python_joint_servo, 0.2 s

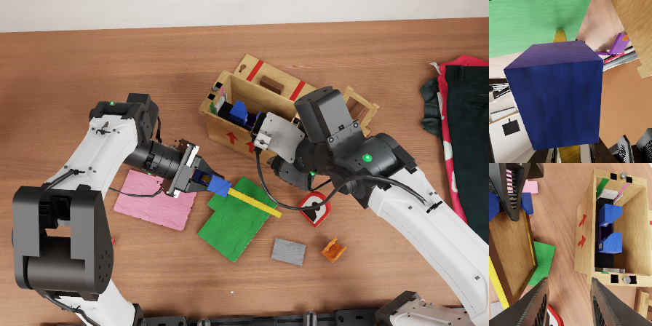R joints 30 81 68 -44 -11 -33, 300 -36 214, 39 45 -81, 88 -45 17, 35. L joints -6 106 72 -71 58 -50, 270 76 152, -23 -83 -50, 84 -43 33, 24. Camera 24 31 896, 36 -1 -93, -4 -100 0
right.servo_j([0.518, 1.411, 1.193, -0.760, -0.195, -0.575])
right.gripper.move(0.035)
left.servo_j([-0.113, 1.853, 1.252, -1.241, 1.017, -0.870])
left.gripper.move(0.024)

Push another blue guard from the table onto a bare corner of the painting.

right.servo_j([0.574, 1.196, 0.957, -0.605, -0.191, -0.504])
right.gripper.move(0.034)
left.gripper.move(0.000)
